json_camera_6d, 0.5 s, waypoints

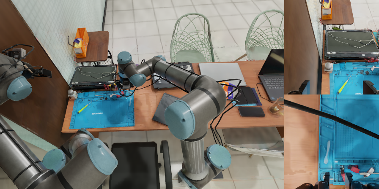R -105 -39 1121, -5 49 87, -100 4 -8, 30. L -506 -92 840, 3 7 100, 100 -4 -2, 87. Camera 1070, -2 -53 -85
{"right": {"position": [-0.105, -0.039, 1.121], "rotation": [0.070, 0.868, -0.491, -0.996, 0.036, -0.078], "gripper": 0.030}, "left": {"position": [-0.506, -0.092, 0.840], "rotation": [-0.042, -0.996, 0.075, 0.999, -0.044, -0.024], "gripper": 0.087}}

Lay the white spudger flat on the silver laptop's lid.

{"right": {"position": [-0.089, -0.015, 1.201], "rotation": [-0.112, 0.838, -0.533, -0.993, -0.082, 0.080], "gripper": 0.030}, "left": {"position": [-0.506, -0.092, 0.840], "rotation": [-0.042, -0.996, 0.075, 0.999, -0.044, -0.024], "gripper": 0.088}}
